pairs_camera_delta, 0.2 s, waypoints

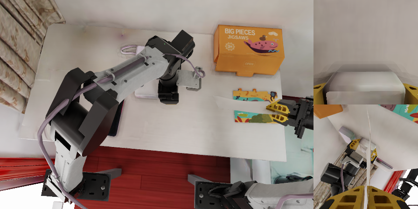R 321 11 572, -76 -25 60, -7 95 32, 2. L 56 -58 716, 21 28 94, -7 96 -27, 74. Camera 698, 0 -26 -97

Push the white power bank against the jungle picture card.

R: position x=+0 y=+0 z=+0 rotation rx=+0.0 ry=+0.1 rz=-0.1 grip=-1 | L: position x=-11 y=+0 z=-3 rotation rx=+0.2 ry=-0.6 rz=-0.3 grip=-11
